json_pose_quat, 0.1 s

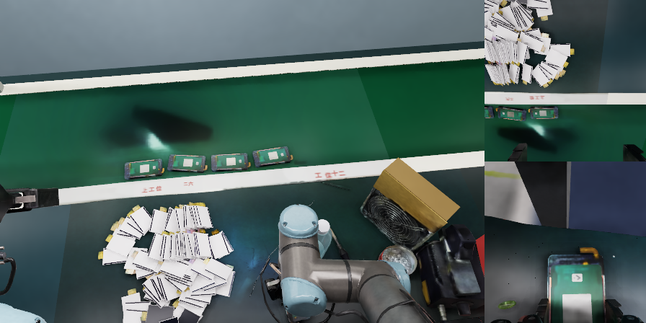R 260 -170 19, -25 -3 -97, -12 99 0, 55. L 377 307 427, 47 0 -88, 0 100 0, 88. Camera 63 -22 1000, 52 -5 -85, -10 -99 0
{"right": {"position": [0.260, -0.170, 0.019], "rotation": [0.127, 0.058, -0.990, 0.009], "gripper": 0.055}, "left": {"position": [0.377, 0.307, 0.427], "rotation": [0.244, 0.000, 0.970, -0.002], "gripper": 0.088}}

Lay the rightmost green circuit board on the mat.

{"right": {"position": [0.259, -0.172, 0.018], "rotation": [0.129, 0.058, -0.990, 0.009], "gripper": 0.039}}
